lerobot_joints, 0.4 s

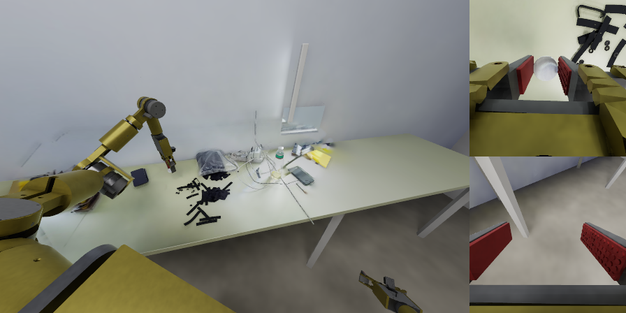R joints -100 91 -104 92 -23 -37 -156, 568 -426 -208, 74 -2 -67, 0 -100 4, 83. L joints -141 -52 116 -82 -49 112 6, 529 609 105, 10 0 -100, -37 -93 -3, 32. Torso joints 94. Base. Head 24 34. Camera 52 22 636, 76 34 -56, 41 -91 0
{"right_j1.pos": -100.3, "right_j2.pos": 90.9, "right_j3.pos": -104.2, "right_j4.pos": 92.2, "right_j5.pos": -23.1, "right_j6.pos": -37.4, "right_j7.pos": -156.0, "right_grip.pos": 100, "left_j1.pos": -141.1, "left_j2.pos": -52.1, "left_j3.pos": 115.7, "left_j4.pos": -82.0, "left_j5.pos": -48.9, "left_j6.pos": 112.0, "left_j7.pos": 5.6, "left_grip.pos": 39, "t1.pos": 93.5, "forward.pos": 0.0, "left.pos": 0.0, "turn_left.pos": 0.0, "pan.pos": 24.0, "tilt.pos": 34.0}

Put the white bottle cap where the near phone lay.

{"right_j1.pos": -100.3, "right_j2.pos": 90.9, "right_j3.pos": -104.2, "right_j4.pos": 92.2, "right_j5.pos": -23.1, "right_j6.pos": -37.4, "right_j7.pos": -156.0, "right_grip.pos": 100, "left_j1.pos": -134.4, "left_j2.pos": -50.8, "left_j3.pos": 111.3, "left_j4.pos": -88.7, "left_j5.pos": -49.8, "left_j6.pos": 113.8, "left_j7.pos": 10.1, "left_grip.pos": 33, "t1.pos": 93.5, "forward.pos": 0.0, "left.pos": 0.0, "turn_left.pos": -0.1, "pan.pos": 23.9, "tilt.pos": 34.0}
